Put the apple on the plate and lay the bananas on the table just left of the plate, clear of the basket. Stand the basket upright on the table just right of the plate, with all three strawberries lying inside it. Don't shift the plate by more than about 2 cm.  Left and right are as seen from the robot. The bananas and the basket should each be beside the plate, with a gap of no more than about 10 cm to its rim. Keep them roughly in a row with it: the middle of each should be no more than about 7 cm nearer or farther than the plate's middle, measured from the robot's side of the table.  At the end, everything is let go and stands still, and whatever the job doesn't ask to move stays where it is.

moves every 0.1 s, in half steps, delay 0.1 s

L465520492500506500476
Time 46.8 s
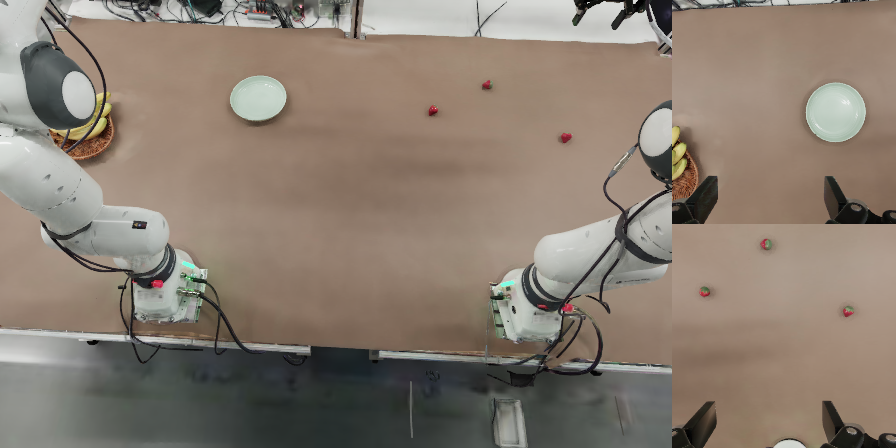C568 R652662438496599489599502490084e643614330 L388659474500599511599501490085e380616351

L431540482500514502476
L388566471498526502477
L357582458500534502490
L346588445500540502500
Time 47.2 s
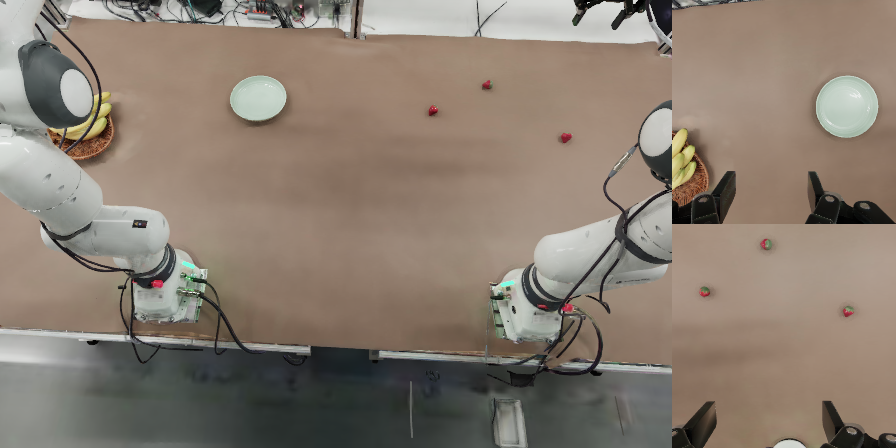C568 R652662438496599489599502490084e643614330 L378666474499600509599502483061e378615350

L348586439500544500500
L356584435500550500500
L364584438500552498500
L366584442502554498500
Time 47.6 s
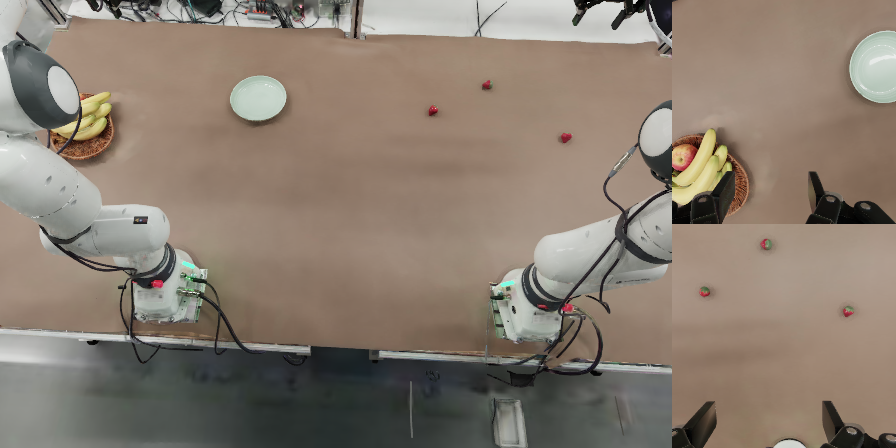C568 R652662438496599489599502490084e643614330 L352680468498600506592504462061e374614346

L367586446502556498500
L367584448502556500500
L365584452502556500500
L365588458502554500500
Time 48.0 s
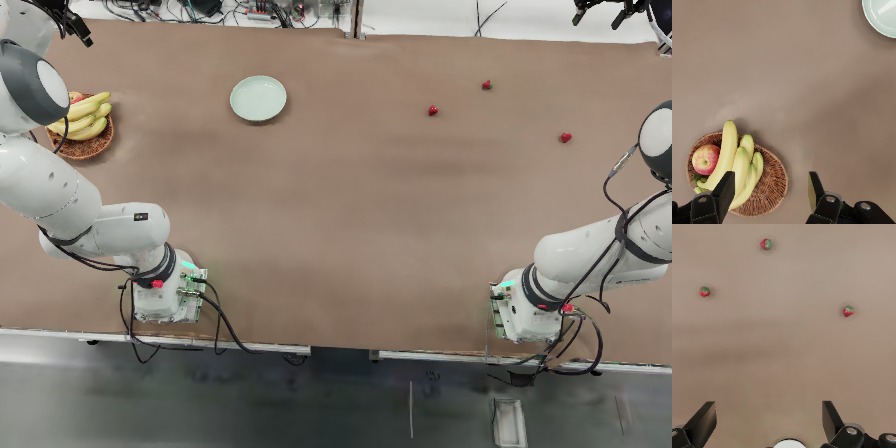C568 R652662438496599489599502490084e643614330 L329694460499600505579504438061e371614345

L364592464500554500500
L364602470500550500500
L366610476500548500500
L375624481500544500500
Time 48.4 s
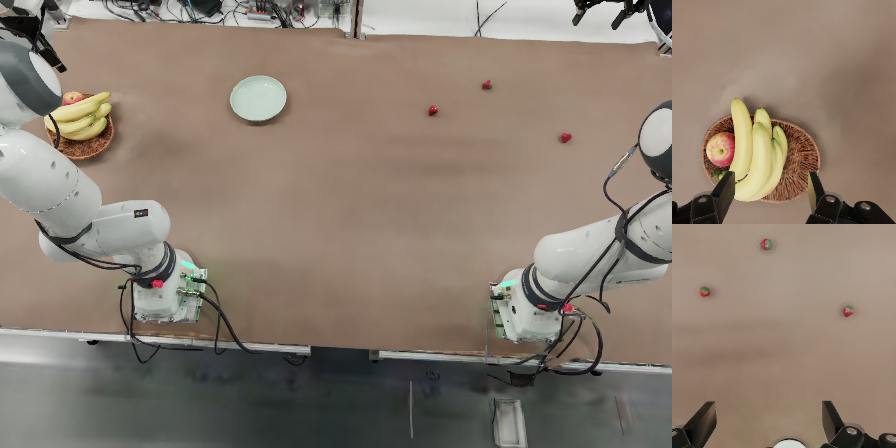C568 R652662438496599489599502490084e643614330 L307708453499600504560504420061e366616349

L385634485500542502500
L417632493502530500500
L446626501502522500500
L476582507502512500500
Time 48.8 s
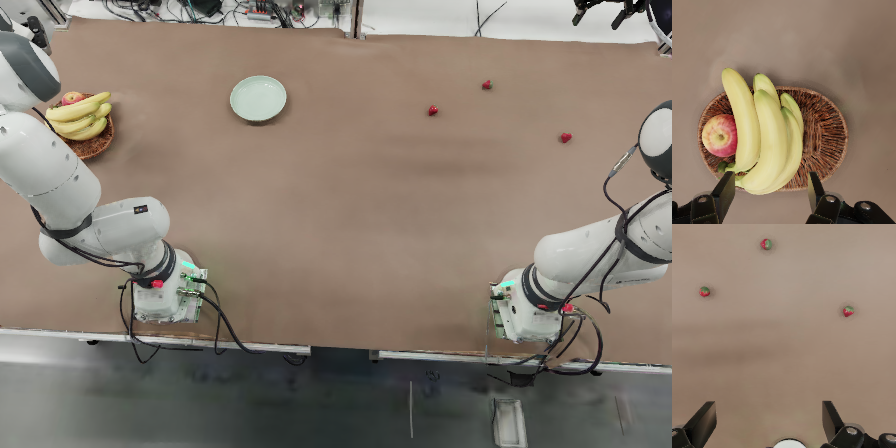C568 R652662438496599489599502490084e643614330 L290728449498600502545503411061e360620357

L493540510504508500500
L503506510506506498500
L504490508506506498500
L504486508506504498500
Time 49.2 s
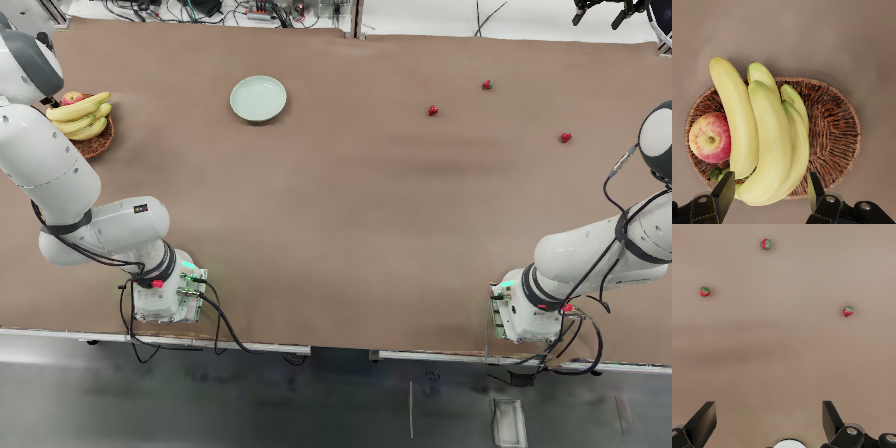C568 R652662438496599489599502490084e643614330 L287737449498600501542502409061e358623362

L502486506506504498500
L502486506506504498500
L502488506506504498500
L502488506506504498500
L502488506506504498500
L502488506506504498500
L502488506506504498500
L502488504
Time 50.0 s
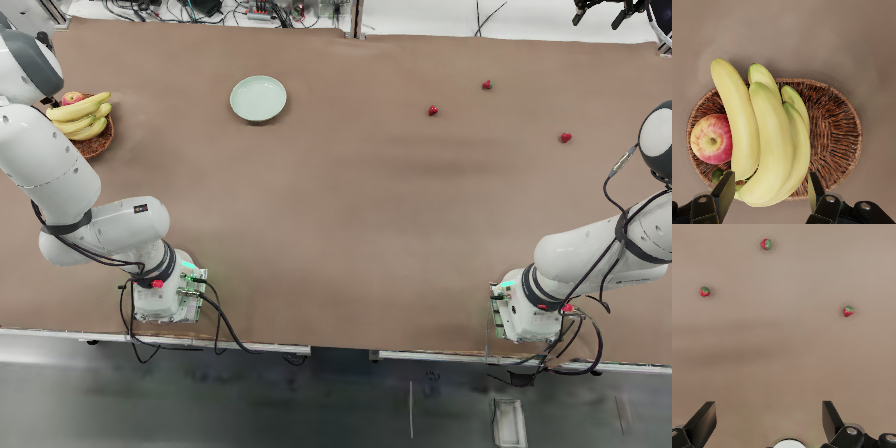C568 R652662438496599489599502490084e643614330 L287737449498600502541503409061e358623362

L502490502
L502492500
L504496498
L504500498
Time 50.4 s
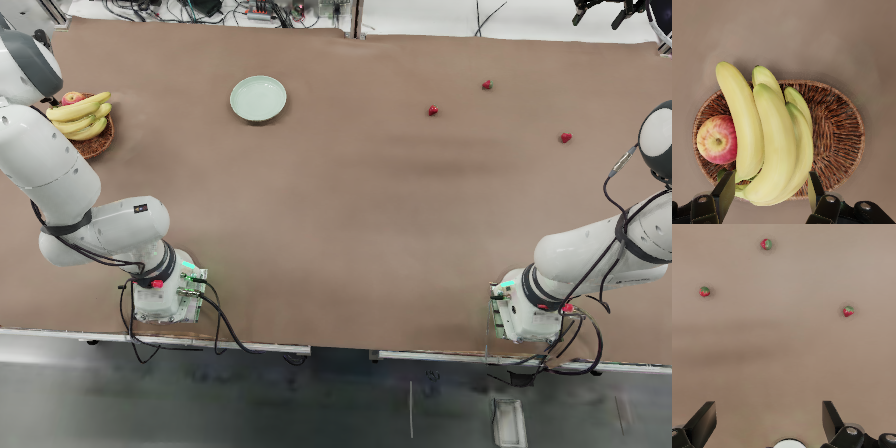C568 R652662438496599489599502490084e643614330 L287735450499600504540504409061e358623362

L504502498
L504502498
L504502498
L504502498
L504502498
L504502498
L504502498
L504502498
L500530498
L496560500498500498500
L492590502
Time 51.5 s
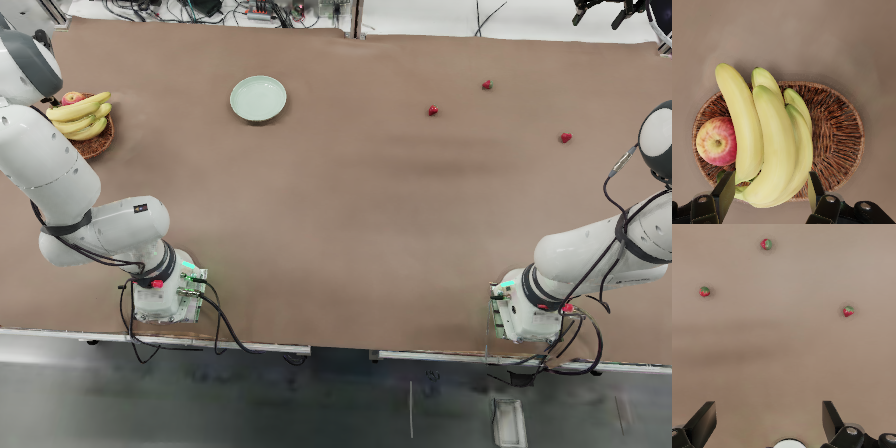C568 R652662438496599489599502490084e643614330 L288736450499600504540504409061e358623362

L486616507
L487614511
L487602513
L489576513
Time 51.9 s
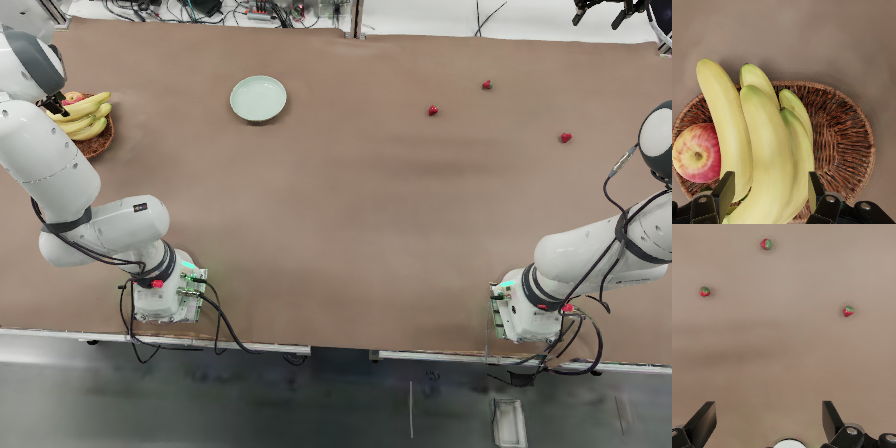C568 R652662438496599489599502490084e643614330 L288749449500600504540503409061e356626366

L489554513
L489532511
L489518511
L489512509500500500460
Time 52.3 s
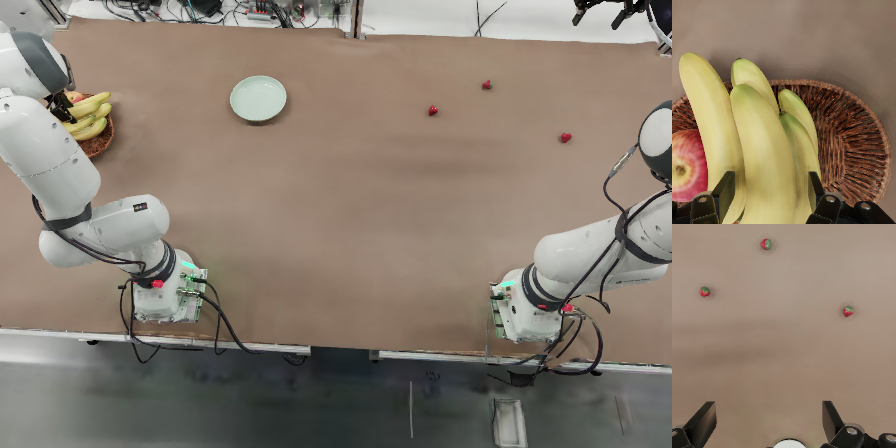C568 R652662438496599489599502490084e643614330 L288757449500600503541503409061e354629370

L489510509500500500460
L489510511500500500460
L491510511500500500460
L491510511500500502462
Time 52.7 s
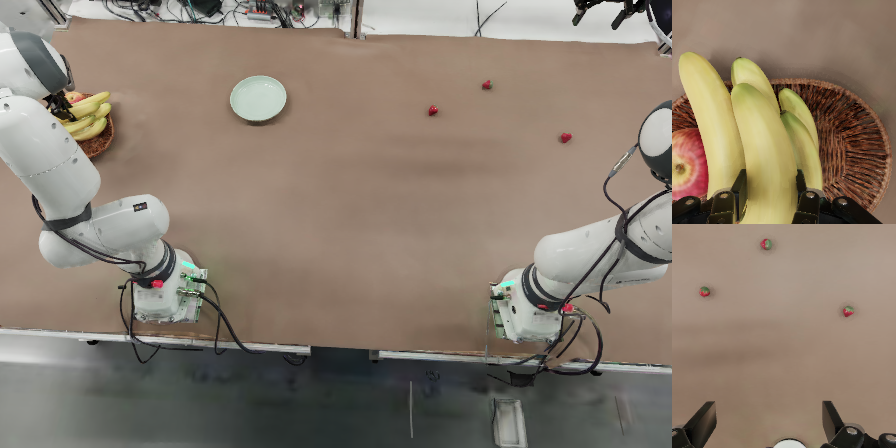C568 R652662438496599489599502490084e643614330 L288757449501600503541503409038e354629370

L491510511500500502462
L491510511500500502462
L491510511
L491510511
L491510511
L491510511
L492484508
L494458506
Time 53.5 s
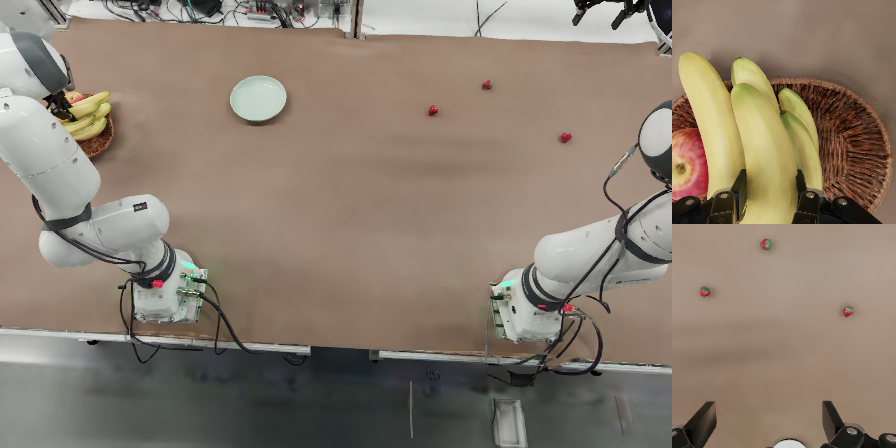C568 R652662438496599489599502490084e643614330 L287757450501600504541503409038e354629370

L498426500
L505396490
L511408479
L512426471494500498490
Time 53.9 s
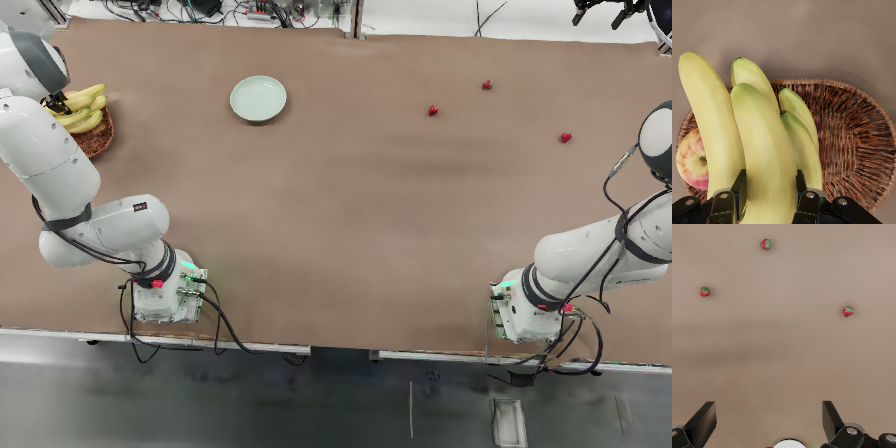C568 R652662438496599489599502490084e643614330 L286751453500600506540506409038e354629369

L512454467492500498490
L510474467492500500490
L510482467490500501490
L508482469492500500490
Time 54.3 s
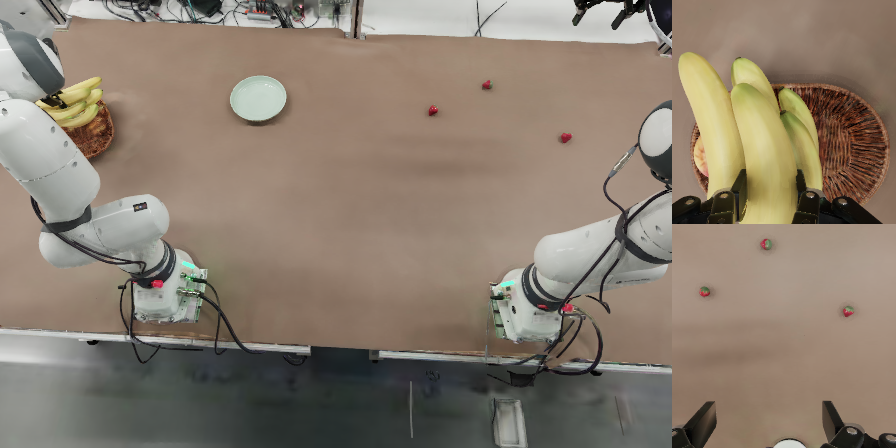C568 R652662438496599489599502490084e643614330 L286745453501600507541506409038e355627366

L508482469492500500490
L508482469492500500490
L508482469492500500490
L508482469492500500490
L508482471492500502490
L509482479
L509488487
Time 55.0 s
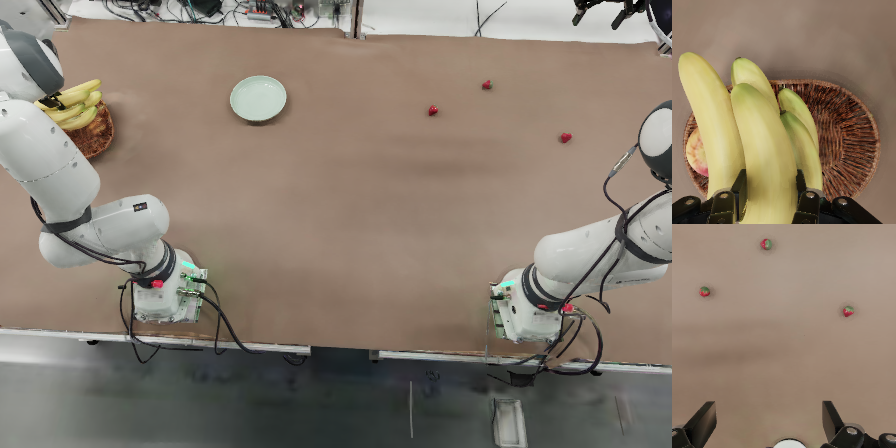C568 R652662438496599489599502490084e643614330 L286744451501600504540504408038e355626366

L510494491
L508500492
L508500492
L508500492
L506498494
L506498494
L506498494
L506498494
L506498494
L506498494
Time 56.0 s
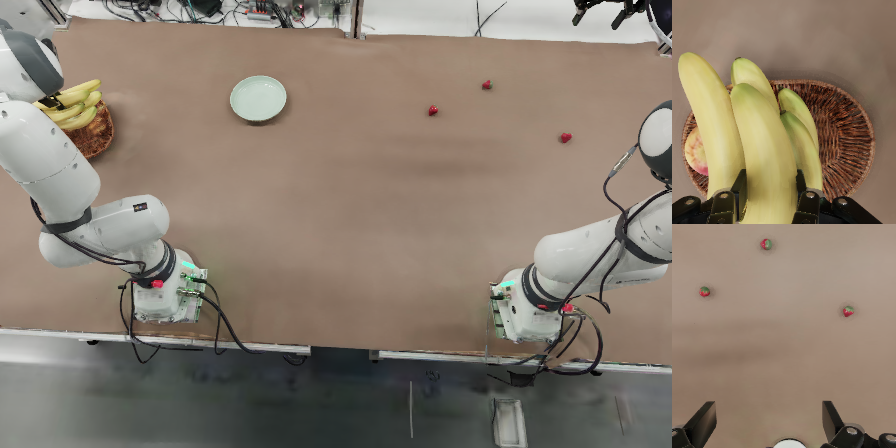C568 R652662438496599489599502490084e643614330 L287743450501600504539503408038e356626365

L506498494
L504498496
L502498498
hold
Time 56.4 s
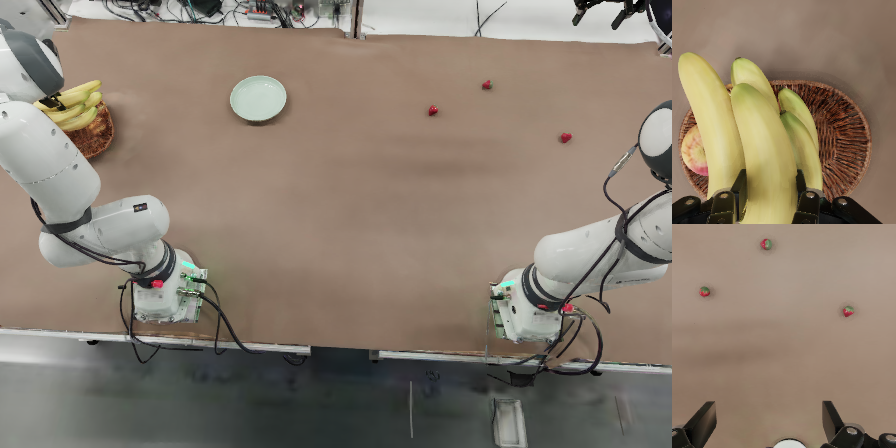C568 R652662438496599489599502490084e643614330 L287743450500600503540503409038e357625365

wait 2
L518478507500494498490
L537458514500488498490
L590460531498474494490
L633470546496464492490
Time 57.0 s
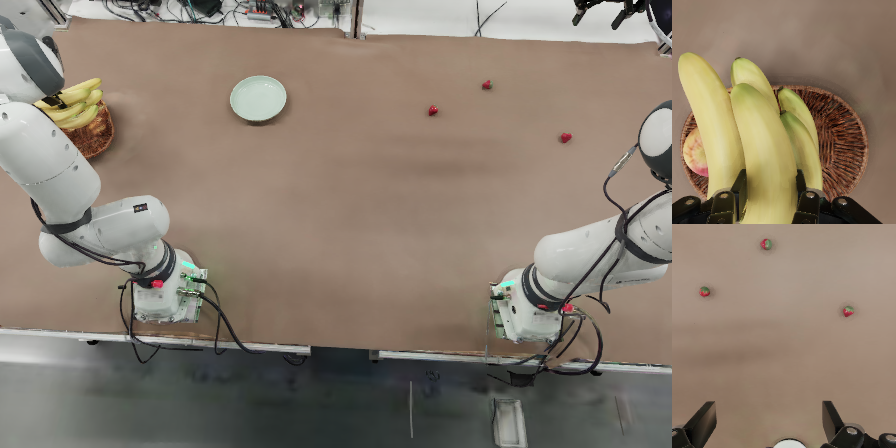C568 R652662438496599489599502490084e643614330 L290741451501600503545502410038e358624364

L666494556493454490490
L680514561493448490490
L680528561493442488490
L676530560493438488490
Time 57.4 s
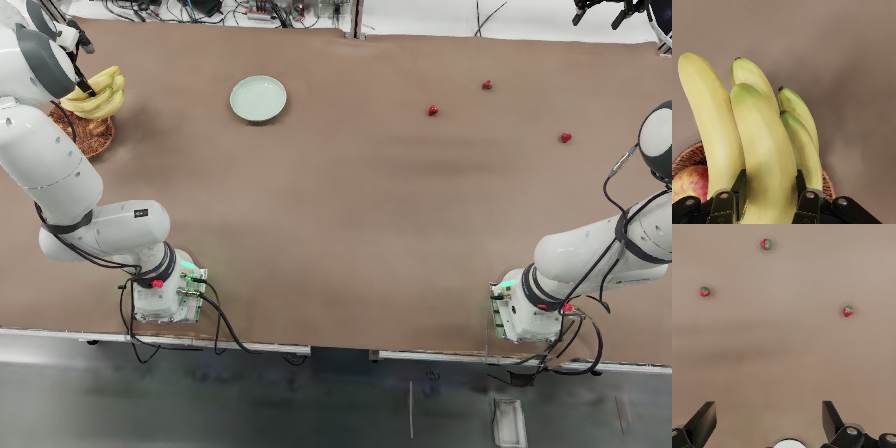C568 R652662438496599489599502490084e643614330 L315739459504600501565498424038e364622363

L672530562493436486490
L672530566495434484490
L675534572495434482490
L675538576495434480490
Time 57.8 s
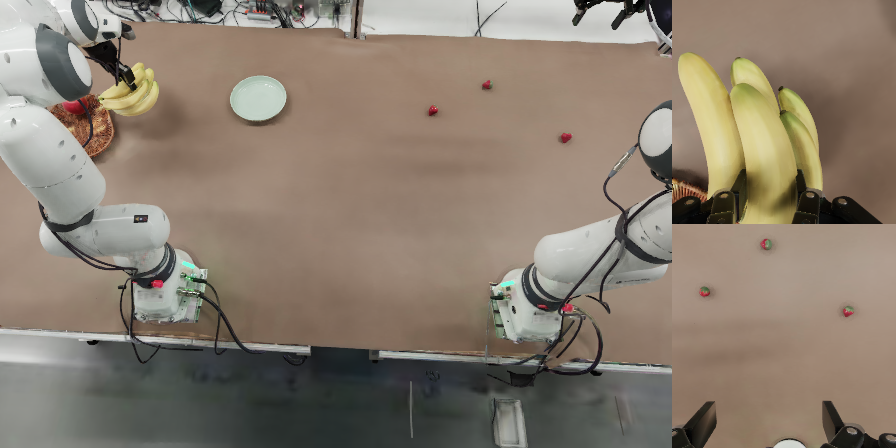C568 R652662438496599489599502490084e643614330 L342741466508600499586493449038e371623365

L675542582497436482490
L674542590497440484490
L664554594499446486490
L656566593499452486490
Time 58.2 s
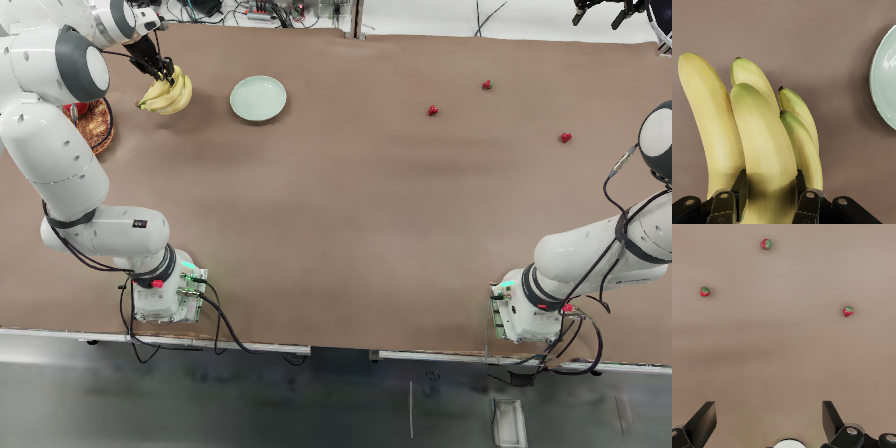C568 R652662438496599489599502490084e643614330 L369745473514599499597486479038e376625369

L609584578499466488490
L566596560501478490490
L525588547502488492490
L506574540504492492490
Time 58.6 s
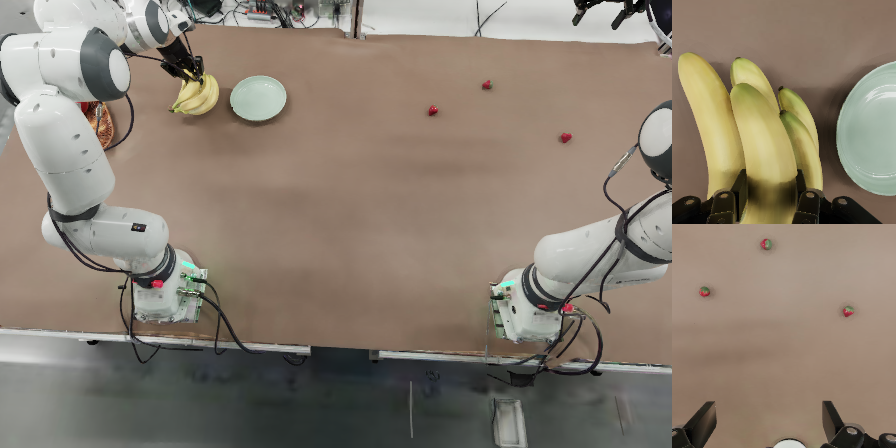C568 R652662438496599489599502490084e643614330 L386754480516599500599484494038e381630376

L504548536504494492490
L506528534504496492490
L506516534504496492524
L506512532506496492524
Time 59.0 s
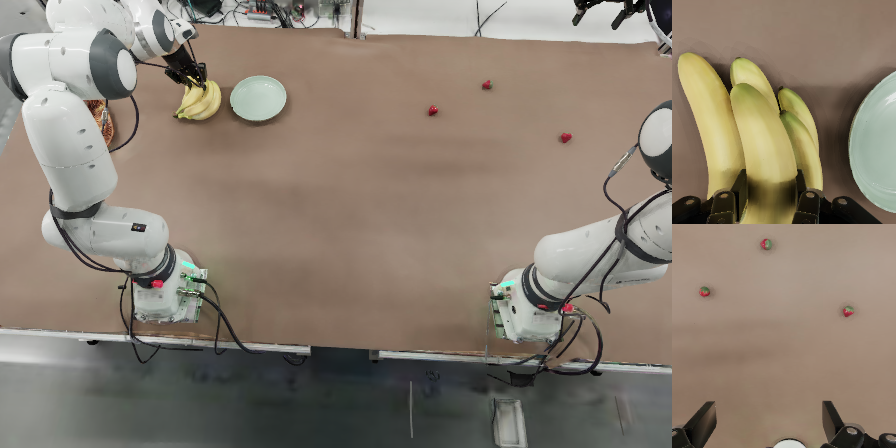C568 R652662438496599489599502490084e643614330 L386760480516599499599484496038e382633379

L506512530504496492524
L508514528504496492520
L508514528504496492508
L508516528504496492500
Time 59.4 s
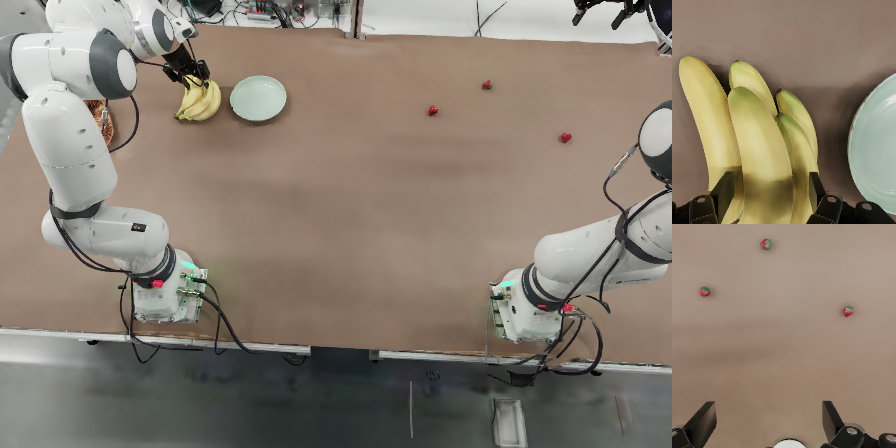C568 R652662438496599489599502490084e643614330 L385760481516599500599484496062e382633380

L508516526504496492500
L508516526504496492500
L508516526504496492500
L508516526504496492500
L508516526504496492500
L505516524504498492500
L495480518
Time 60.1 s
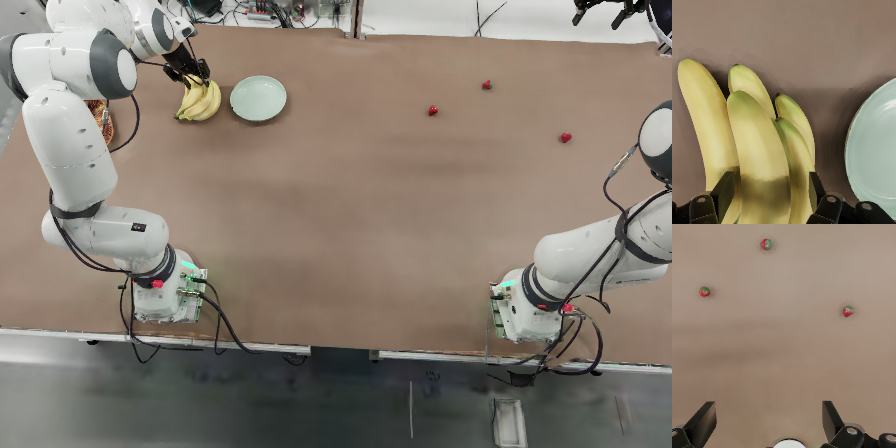C568 R652662438496599489599502490084e643614330 L386760482518598501598482498062e382633380

L485440511502502498500
L452414501500498500500
L421400485498496502500
L374416469494492506523
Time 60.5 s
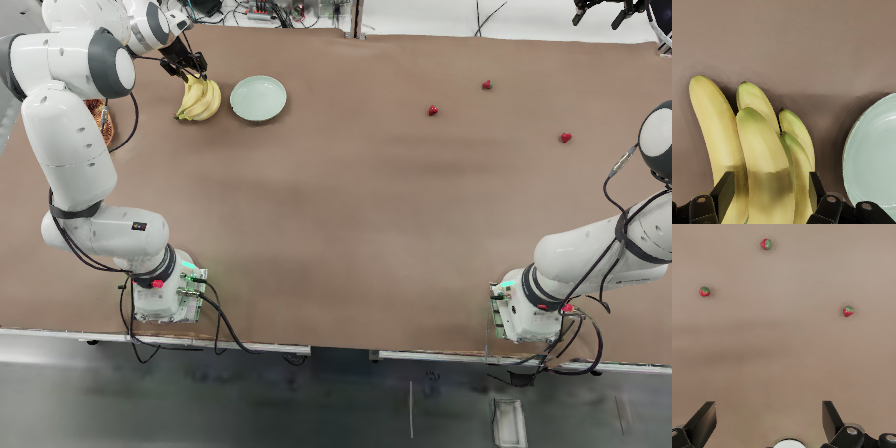C568 R652662438496599489599502490084e643614330 L383755486519598503598481500062e380633380

L341436457492490508523
L323460453493488510522
L319476453493488512512
L321486453493488512500
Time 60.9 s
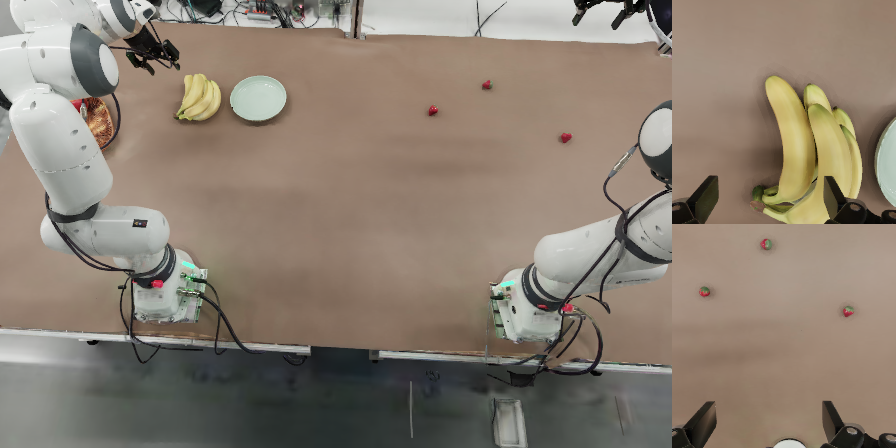C568 R652662438496599489599502490084e643614330 L360746484517599505598483509084e375630376

L327486454491488513500
L329486458491488513500
L328486464491486513500
L324490468491486515500
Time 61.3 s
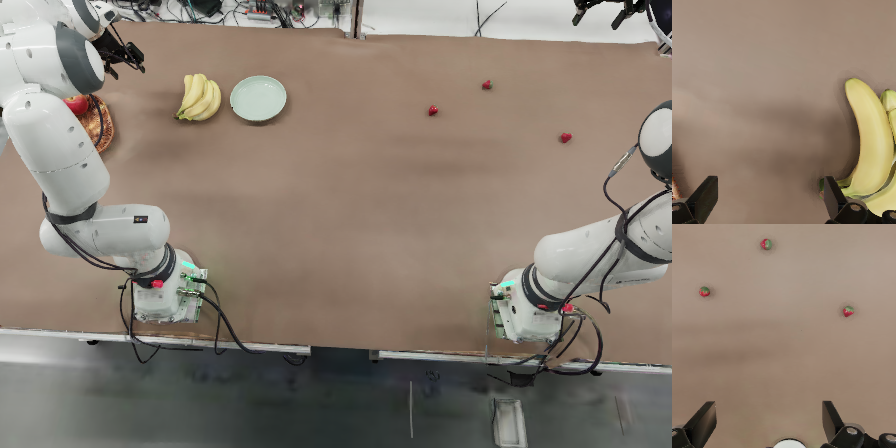C568 R652662438496599489599502490084e643614330 L333745479512599505597488520084e368630375

L320496471489488515500
L320500471489488513500
L320500473489490513500
L320504475489490513500
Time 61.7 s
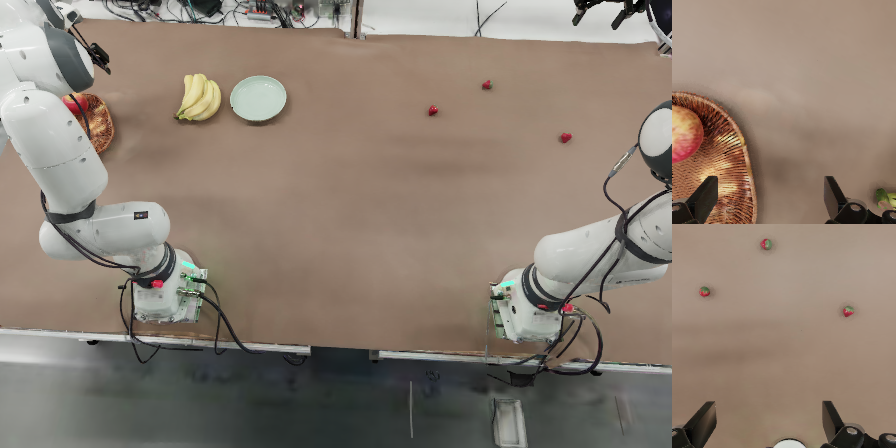C568 R652662438496599489599502490084e643614330 L307743474506600504595493531084e361633377

L322508475489492511500
L363528482490496509500
L401546488490500507500
L450542495492504504500
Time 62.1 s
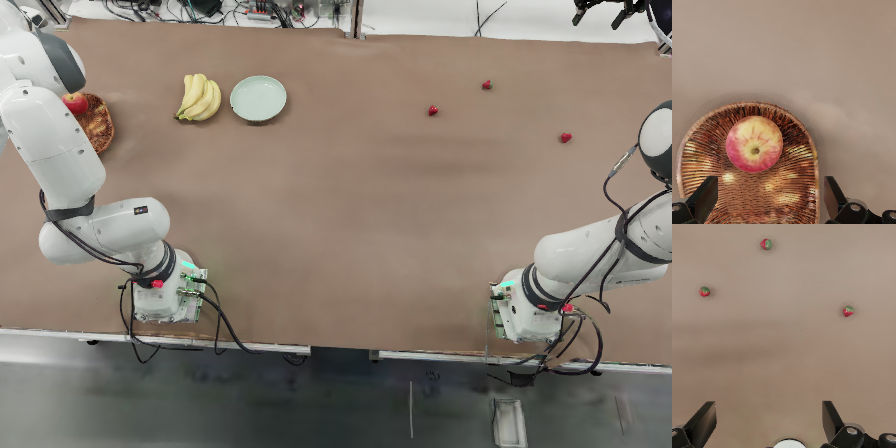C568 R652662438496599489599502490084e643614330 L283745471502600503592497538084e353640381

L482526499492506502500
L496508502494506502500
L498494502496506502500
L498490498496506502500
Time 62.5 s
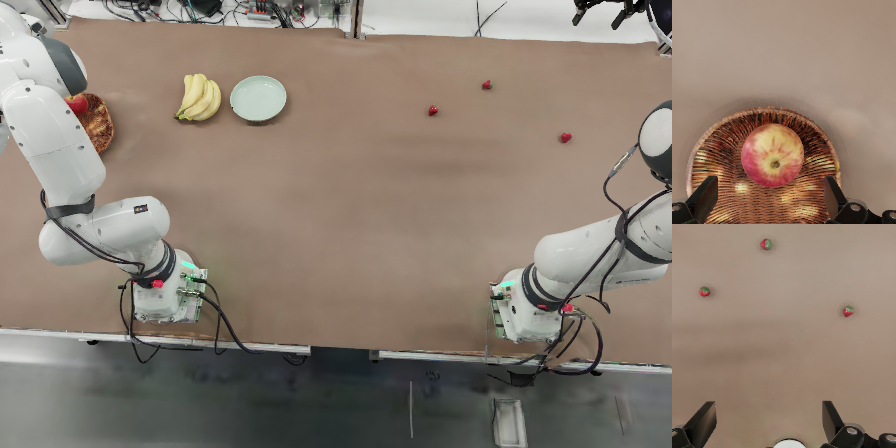C568 R652662438496599489599502490084e643614330 L278750471501600501592498538084e350644384

L500492496496506502500
L500494494496506500500
L500496492496504500500
L500496492496504500500
L500496492496504500500
L500496492496504500500
L500496492496504500500
L500496492496504500500
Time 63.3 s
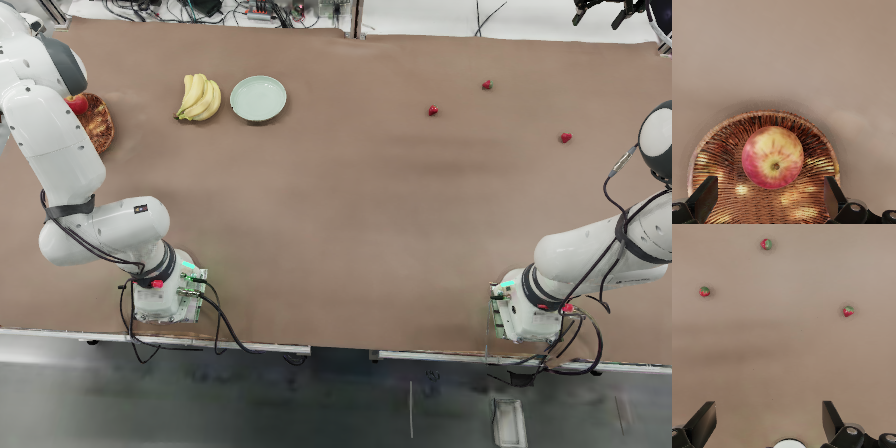C568 R652662438496599489599502490084e643614330 L278750471501600501592499538084e350644384

L500496492496504502500
L498496494
L498496494
L498496494
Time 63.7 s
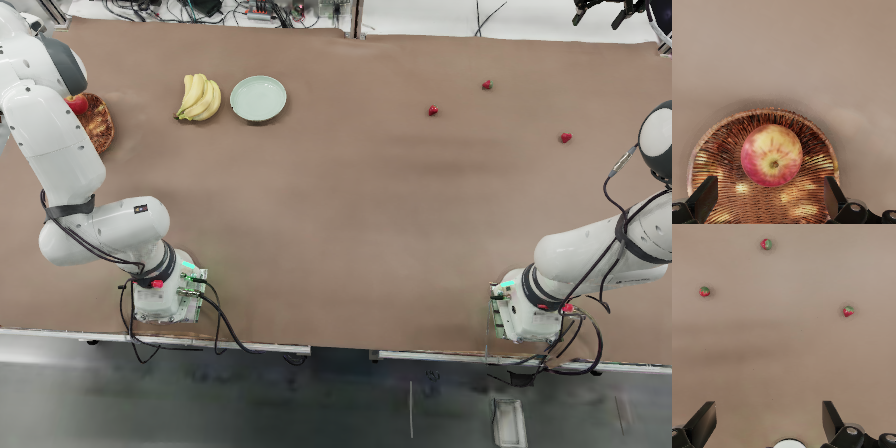C568 R652662438496599489599502490084e643614330 L279750471502600501593498537084e350645384

L494526498
L490556503
L490590503
L488616507
L489612511
L493596514
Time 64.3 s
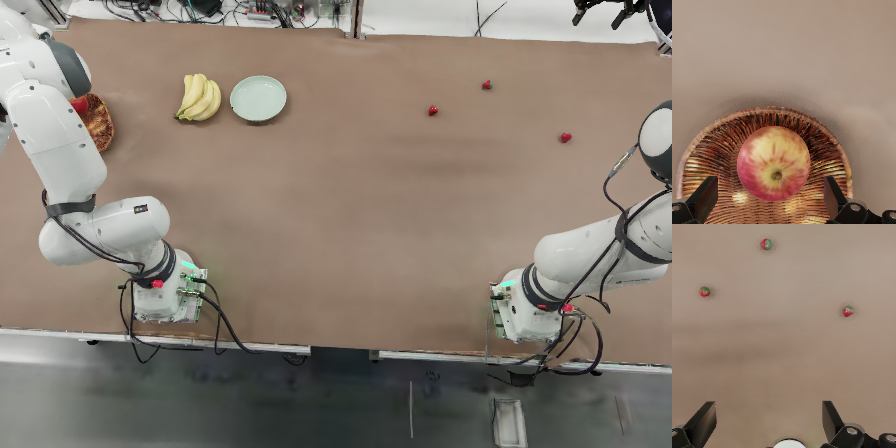C568 R652662438496599489599502490084e643614330 L278761470501600498593500536084e349649387

L493568514
L495544516506500500500
L495522516508500498500
L497508516508498498500
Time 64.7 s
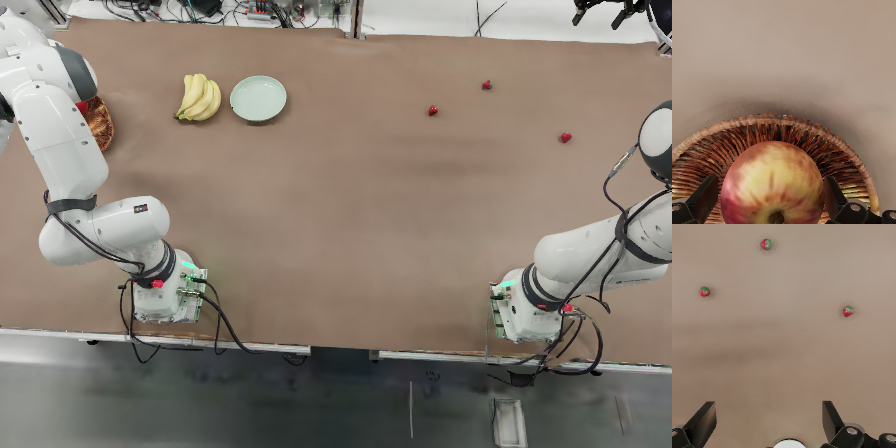C568 R652662438496599489599502490084e643614330 L278772470500600496593502536084e348655390

L497502516508498498460
L497502514508498500460
L501504514508498498460
L501506512506498498460
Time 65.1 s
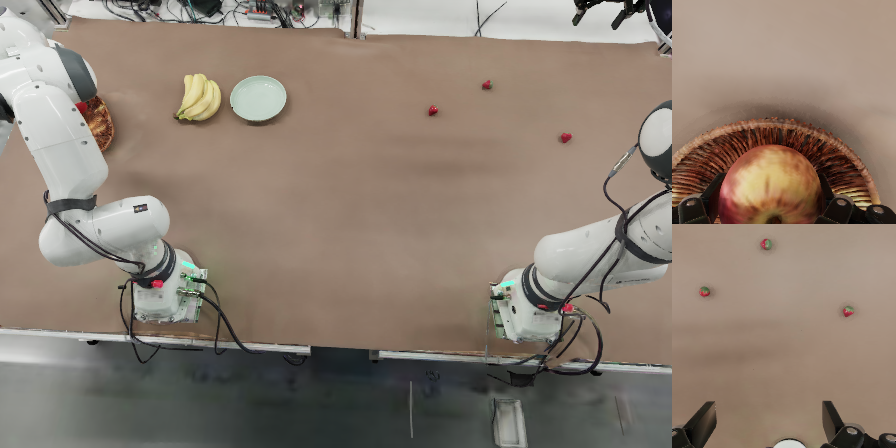C568 R652662438496599489599502490084e643614330 L277772470500600497593501535071e348655390

L503506510506498498460
L503506510506498498460
L503506510506498498460
L503506510506498498490
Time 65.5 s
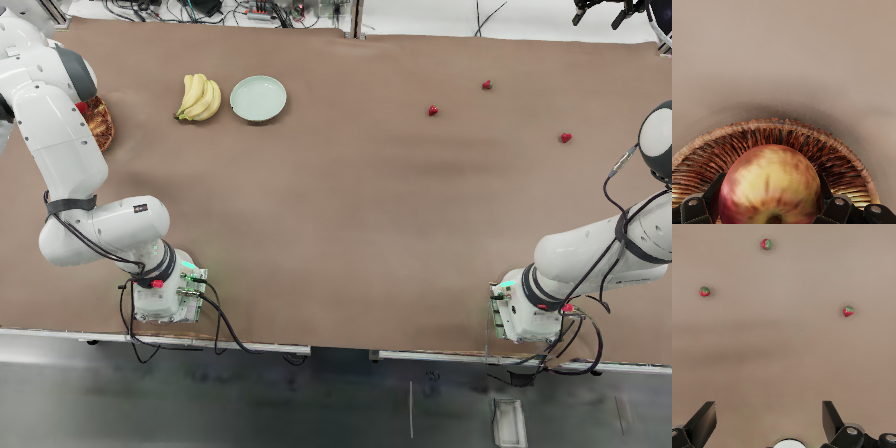C568 R652662438496599489599502490084e643614330 L277772470500600497593501536070e348655390

L503506510506498498490
L501506510506500498490
L500506508
L502492506
